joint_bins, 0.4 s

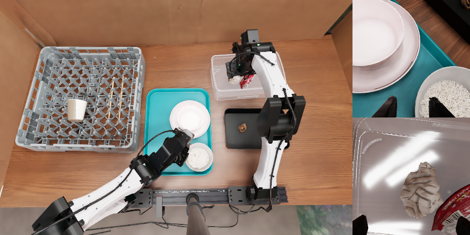R joints 2 132 118 -61 -2 -6, 517 -229 109, 27 5 -96, 15 -99 -1, 68. L joints -51 64 26 -6 -4 -12, 199 11 121, 49 -53 -69, -66 -74 10, 27. Camera 38 30 914, 32 2 -95, -3 -100 -3

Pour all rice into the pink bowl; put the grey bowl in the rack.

128 129 139 119 128 127 186 126 119 118 133 128 124 77
